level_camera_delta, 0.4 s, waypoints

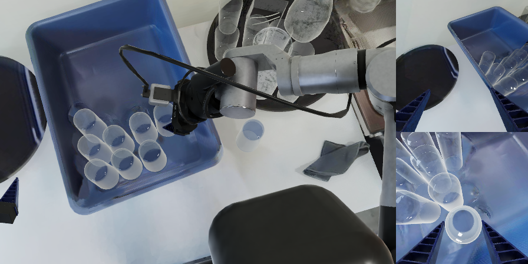R -77 903 289, -61 80 4, 6 0 100, 64. L -406 745 107, 8 58 81, 99 2 -11, 103. Camera 1013, 0 97 26, 100 0 0

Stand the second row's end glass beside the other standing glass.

R498504501500501499499
